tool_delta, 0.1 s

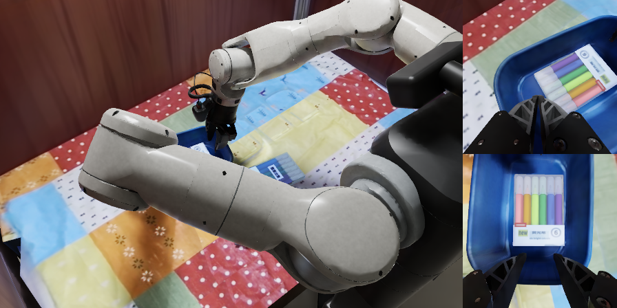R -40 871 747, -22 97 -11, -44 0 90, 44. L -194 873 665, 3 89 46, 100 0 -6, 0. Camera 933, 0 78 63, 100 0 0

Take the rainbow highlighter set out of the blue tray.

R499501508500500500500 L499501507500501500500
